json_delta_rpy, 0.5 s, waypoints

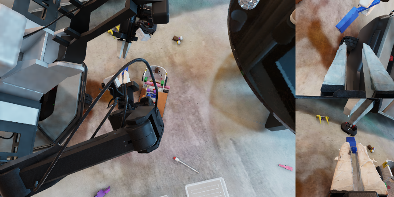R 205 46 276, -9 98 -15, 88 15 45, 5. L 191 127 284, -23 -79 -57, -53 -39 75, 24. Camera 298 -308 987, 0 33 -94, 100 0 0

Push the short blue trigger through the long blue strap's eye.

{"right": {"position": {"x": 20.3, "y": 2.3, "z": 31.7}, "rotation": {"roll": 9.7, "pitch": -34.8, "yaw": 1.7}, "grip": 0.00}, "left": {"position": {"x": 7.2, "y": 7.9, "z": 14.8}, "rotation": {"roll": 9.9, "pitch": 34.0, "yaw": 21.4}, "grip": 0.23}}
